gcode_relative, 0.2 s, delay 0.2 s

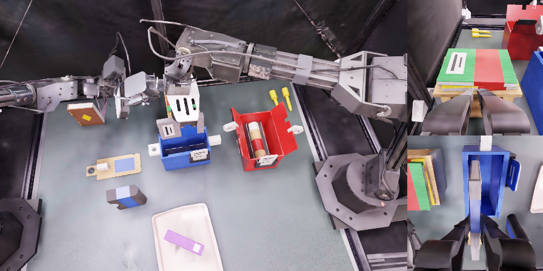R 191 -24 190, -6 18 -98, -100 -6 5, 11. L 321 41 120, 6 -91 -40, -100 -7 0, 3. Camera -122 -38 732, 43 -6 -90, -14 -99 0

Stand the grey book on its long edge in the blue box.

T1 G91 G1 X-0.4 Y-0.2 Z-11.1 A-0.3 B-1.8 C0.1 S0.0
T2 G91 G1 X0.0 Y0.0 Z0.0 A0.0 B0.0 C0.0 S2.2
